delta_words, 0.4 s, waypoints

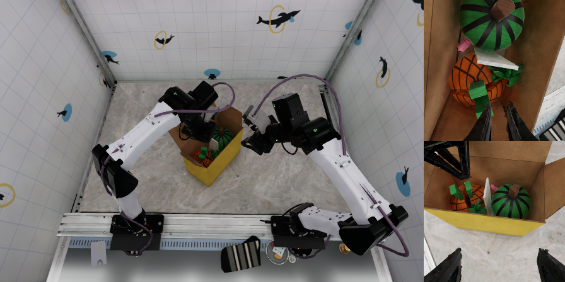R 102 654 394, -59 72 36, 53 1 85, 64. L -41 707 417, 26 96 7, 88 -20 -44, 13. Camera 946, -3 87 50, 100 3 0

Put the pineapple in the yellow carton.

R open 1 L right 10 down 4 near 1 tipnear 1 tipright 2 open 1
